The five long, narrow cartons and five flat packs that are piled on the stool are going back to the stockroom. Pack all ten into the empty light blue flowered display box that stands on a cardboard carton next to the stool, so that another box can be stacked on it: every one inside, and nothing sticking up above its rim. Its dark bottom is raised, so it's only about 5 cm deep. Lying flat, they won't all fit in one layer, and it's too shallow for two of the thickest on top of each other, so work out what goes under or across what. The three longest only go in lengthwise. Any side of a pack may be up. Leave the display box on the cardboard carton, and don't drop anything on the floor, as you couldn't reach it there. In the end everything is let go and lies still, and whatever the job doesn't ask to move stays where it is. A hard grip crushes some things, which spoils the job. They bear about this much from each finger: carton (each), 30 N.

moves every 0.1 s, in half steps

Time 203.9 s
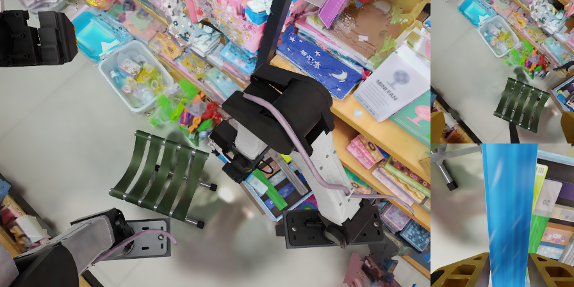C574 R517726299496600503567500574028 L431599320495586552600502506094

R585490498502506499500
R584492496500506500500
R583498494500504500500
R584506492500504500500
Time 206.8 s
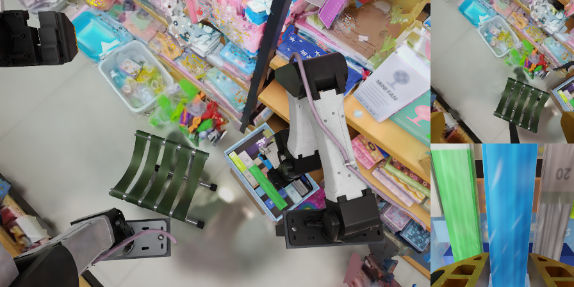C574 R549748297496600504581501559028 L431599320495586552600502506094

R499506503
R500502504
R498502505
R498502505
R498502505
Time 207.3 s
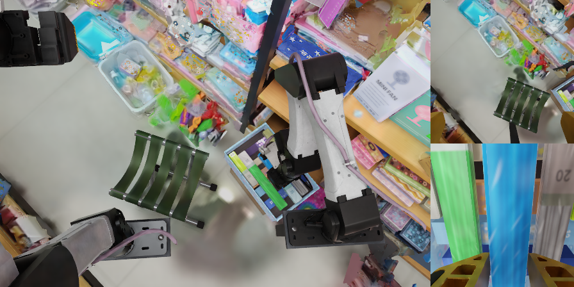C574 R549748298496600505581500559028 L431599320495586552600502506094

hold
hold
hold
hold
R501510497
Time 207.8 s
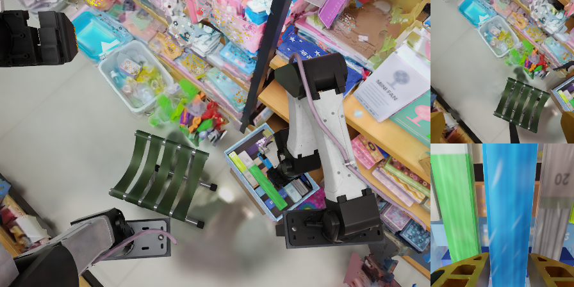C574 R549748298496600505580500559028 L431599320495586552600502506094

R502520495499500498500
R502518495
R502516499
R500514504
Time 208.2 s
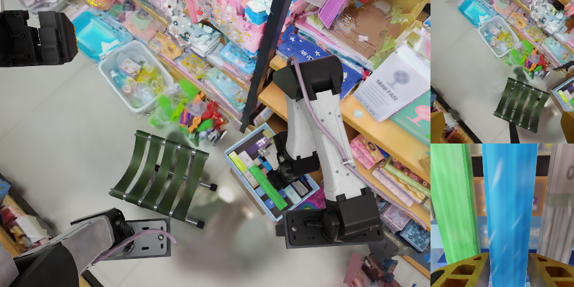C574 R549752297496600504580501559028 L431599320495586552600502506094

R500514504
R500512504
R499514503
R500510504
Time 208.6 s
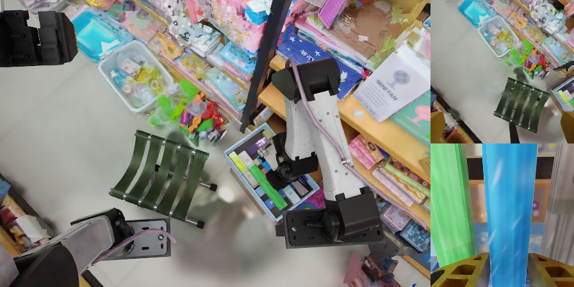C574 R549754297496600504580501559028 L431599320495586552600502506094

R501510502
R501510502
R501506502
hold
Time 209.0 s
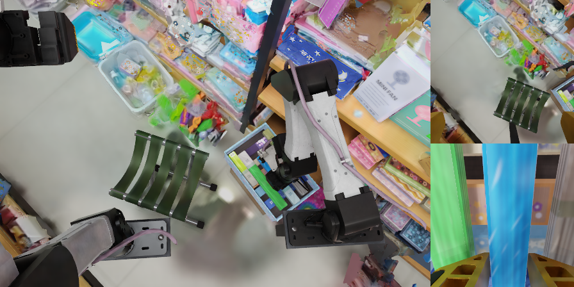C574 R549755297496600504580501559028 L431599320495586552600502506094

R500500504
R500500504
R500500504
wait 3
R501500502499500498514
R501500502499502498505
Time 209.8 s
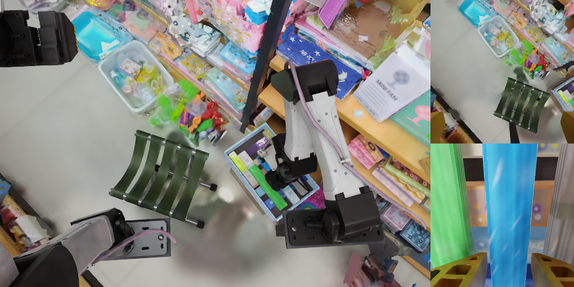C574 R549756297496600504580500559035 L431599320495586552600502506094

hold
hold
hold
hold
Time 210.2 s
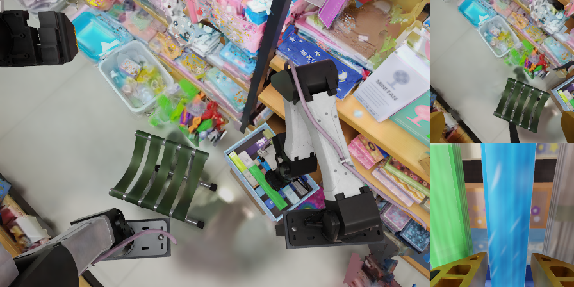C574 R549756298496600504581500559033 L431599320495586552600502506094

hold
R496480520505500502500
R490460540512500503500
R488440541512500503500
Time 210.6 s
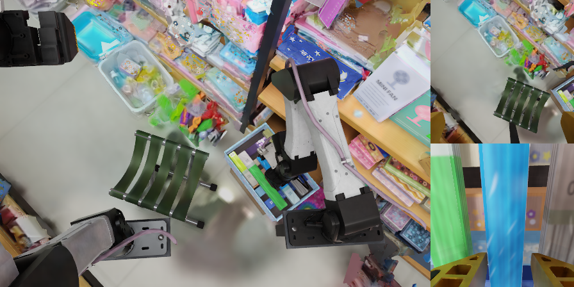C574 R548753300496600507581500559033 L431599320495586552600502506094

R493428528508500503500
R493408510505500502540
R488394499504498503540
R477382507504498505539
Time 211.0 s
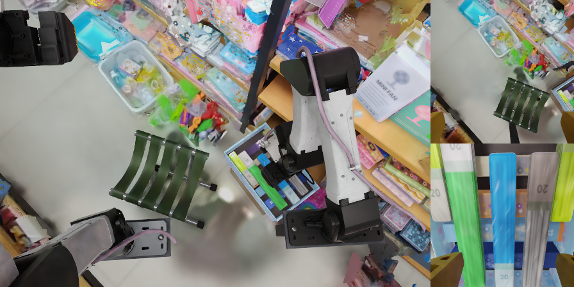C574 R547738301495600507581500559078 L431599320495586552600502506094

R464380517505498506522
R451384532508498507510
R445390539511500508500
R450410539511502508500
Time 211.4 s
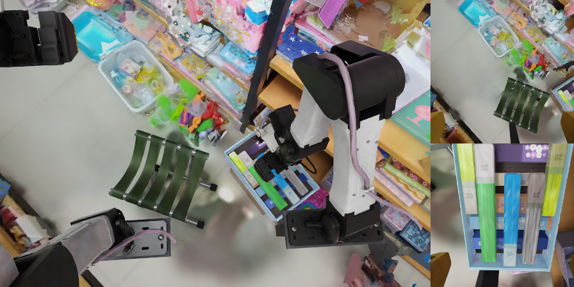C574 R541720304494600508580500560094 L431599320495586552600502506094

R457426536511502508500
R471458527508502507500
R477476526510500507500
R483488517506500504500
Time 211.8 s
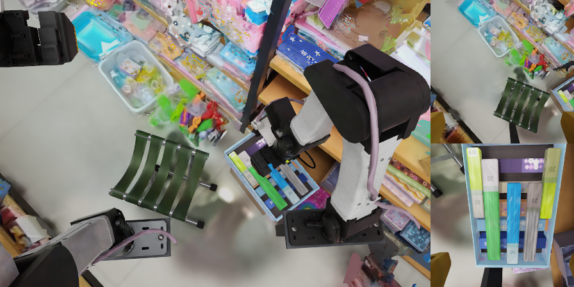C574 R539714306493599509581500559094 L431599320495586552600502506094

R484488514504498505500
R487488515506498504500
R486488518507498506500
R489492514504498505500
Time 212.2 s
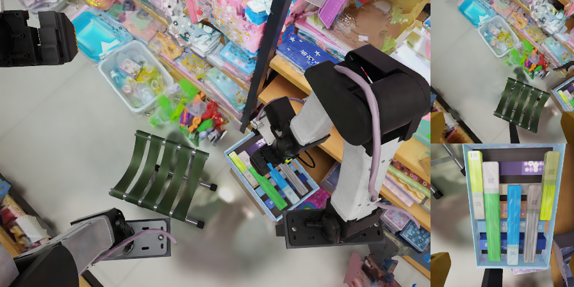C574 R538713307493599510581500559094 L431599320495586552600502506094

R491494509
R494496505
R494498501
hold
